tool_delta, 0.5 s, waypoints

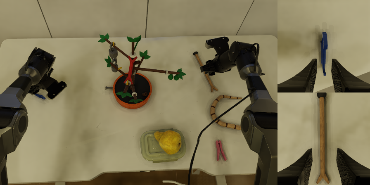R 302 796 569, -11 92 37, 96 0 29, 39. L -357 815 480, -41 91 8, -50 -15 -85, 23. Camera 855, 2 86 50, 100 -3 0

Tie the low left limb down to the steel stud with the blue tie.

R500501500500500500501 L502499533501500498499
